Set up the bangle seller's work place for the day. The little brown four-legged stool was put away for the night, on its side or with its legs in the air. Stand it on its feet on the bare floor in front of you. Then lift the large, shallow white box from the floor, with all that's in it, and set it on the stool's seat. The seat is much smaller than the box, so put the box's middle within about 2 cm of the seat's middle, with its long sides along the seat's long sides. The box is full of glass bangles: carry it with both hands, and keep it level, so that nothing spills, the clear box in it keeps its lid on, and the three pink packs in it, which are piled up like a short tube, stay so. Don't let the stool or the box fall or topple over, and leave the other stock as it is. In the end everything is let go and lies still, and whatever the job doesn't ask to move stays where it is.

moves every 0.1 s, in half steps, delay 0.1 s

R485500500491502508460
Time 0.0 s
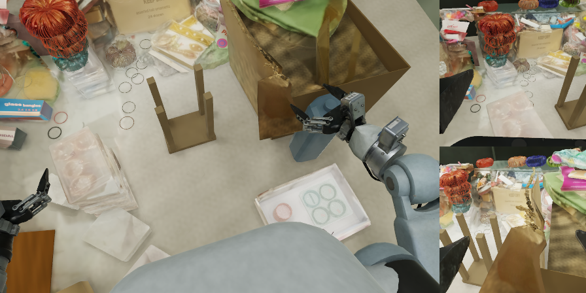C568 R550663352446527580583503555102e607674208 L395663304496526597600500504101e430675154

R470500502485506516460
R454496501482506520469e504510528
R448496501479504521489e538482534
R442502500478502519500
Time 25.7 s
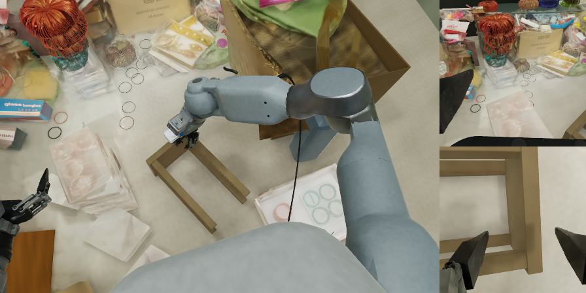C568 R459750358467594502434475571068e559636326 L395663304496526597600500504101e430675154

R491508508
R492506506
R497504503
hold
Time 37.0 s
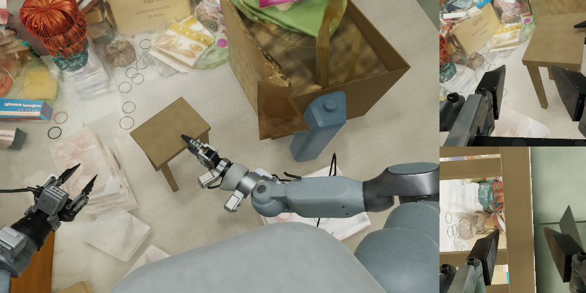C568 R471714340420499560501400499047e607665288 L425679305534545583582529450044e399651155

R547498461501498498500 L539526503495520511500
R557508456 L547526503495522511500
R556518466501494488500e547472468 L548526501497522512500
R559530477504492480500e546466472 L548528501497524512500
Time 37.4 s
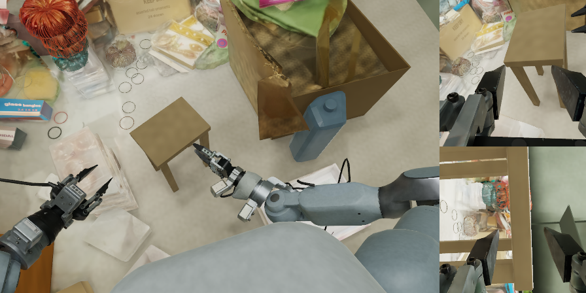C568 R483716333418503558495400498047e615659284 L434684305543551575570534437044e390646161

R565534492504492478500 L548528501497522512500
R560534493502492478500 L546530501497522512500
R560540493503492476500 L552530501497524512500
R558538494502490478500 L548530501497524512500
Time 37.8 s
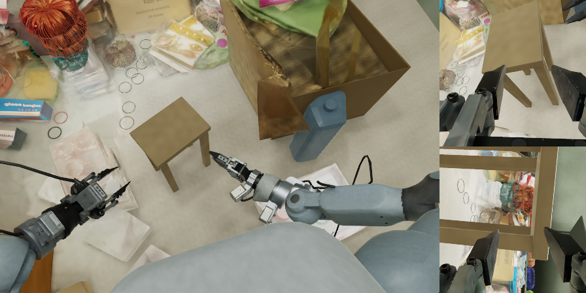C568 R495724331417515553480402495047e623651281 L444690305550556566555537426044e381640171

R560538495500490477500 L548530501497522512500
R565538500503492476500 L546530501499520512500
R563536498503492476500 L546528501499520510500
R563536498501492475500 L548528499499522510500
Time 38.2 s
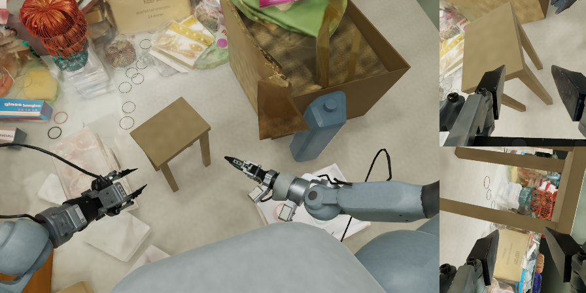C568 R506731330417526549467406493047e627644280 L452695305554560558542540419044e376638181

R565536498501492475500e523466480 L551530502499524510500
R564532496502492478500e521470479 L553528503499522510500
R566532496502492478500 L553530503499522510500
R570534495501492475500 L558530502499524510500
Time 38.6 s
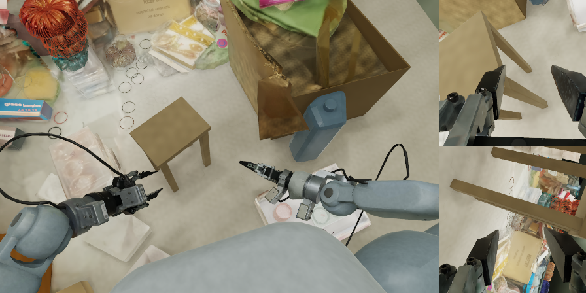C568 R518738329419539545453413490047e631637277 L461702304558566548525542413044e378649190

R570532497501492475500 L556532502500522508500
R568530495502492478500 L556532502500522508500
R570530495502490478500 L557536498499524510500
R571530493501492475500 L558534500501524511500
